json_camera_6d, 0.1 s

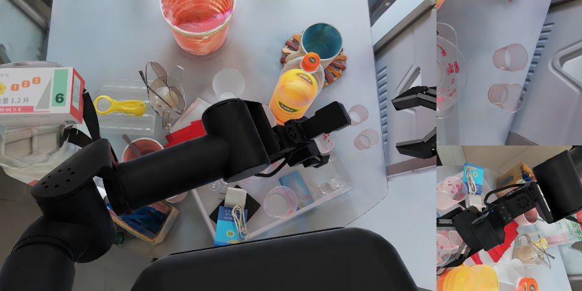R 299 -32 633, -79 18 58, 14 -87 47, 78. L 216 -9 839, 60 -5 80, 38 90 -23, 67. Camera 898, 0 -23 -97
{"right": {"position": [0.299, -0.032, 0.633], "rotation": [-0.591, -0.453, -0.667, 0.140, -0.872, 0.469], "gripper": 0.078}, "left": {"position": [0.216, -0.009, 0.839], "rotation": [0.706, -0.438, -0.557, 0.378, 0.897, -0.228], "gripper": 0.067}}

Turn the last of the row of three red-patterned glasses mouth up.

{"right": {"position": [0.299, -0.032, 0.633], "rotation": [-0.591, -0.455, -0.666, 0.140, -0.871, 0.470], "gripper": 0.079}, "left": {"position": [0.215, -0.012, 0.843], "rotation": [0.710, -0.433, -0.556, 0.378, 0.900, -0.219], "gripper": 0.054}}
